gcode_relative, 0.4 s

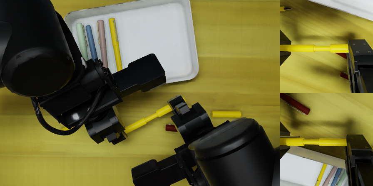R 284 -63 79, 41 23 -88, 78 42 47, 17. L 231 56 79, -42 -23 -88, -78 -40 48, 12. Camera 300 2 698, 2 2 -100, 0 -100 -2

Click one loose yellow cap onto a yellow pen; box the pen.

T1 G91 G1 X-0.9 Y2.0 Z-3.3 A0.0 B0.0 C0.0 S0.0
T2 G91 G1 X0.2 Y-0.3 Z-0.3 A0.0 B0.0 C0.0 S0.0
